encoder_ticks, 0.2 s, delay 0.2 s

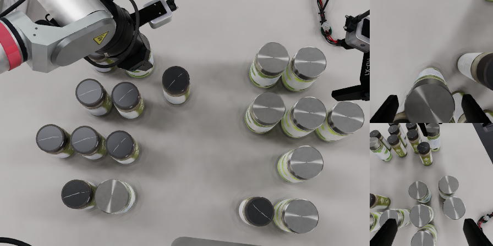R joints -77 -76 59 -73 51 -71 18, 428 -227 246, -1 64 -77, 98 -14 -13, 87. L joints -87 53 -79 -75 -91 -51 -78, 471 152 117, 17 -23 -96, -81 -59 0, 84. Camera 170 14 967, 18 2 -98, 12 -99 0
1175,1188,2721,1217,2633,1241,2247,87,1058,2654,1150,1198,1017,1468,1164,84

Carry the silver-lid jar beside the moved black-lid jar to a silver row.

1175,1188,2721,1217,2633,1241,2247,88,1077,2626,1143,1235,1012,1486,1183,52
